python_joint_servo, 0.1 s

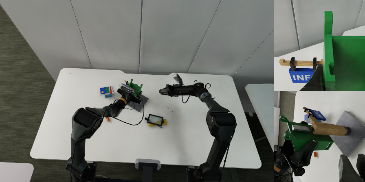R joints 3 120 -85 68 60 -38, 454 -108 187, 21 82 -53, 12 -56 -82, 16. L joints -26 117 -55 7 -41 -7, 468 61 169, 82 -49 -31, -50 -87 4, 78. Camera -80 48 1042, 53 0 -85, 4 -100 3
right.servo_j([0.055, 2.092, -1.477, 1.193, 1.045, -0.660])
right.gripper.move(0.016)
left.servo_j([-0.449, 2.035, -0.955, 0.130, -0.713, -0.123])
left.gripper.move(0.078)

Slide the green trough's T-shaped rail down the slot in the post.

right.gripper.move(0.015)
left.servo_j([-0.457, 2.048, -0.948, 0.117, -0.756, -0.109])
left.gripper.move(0.037)
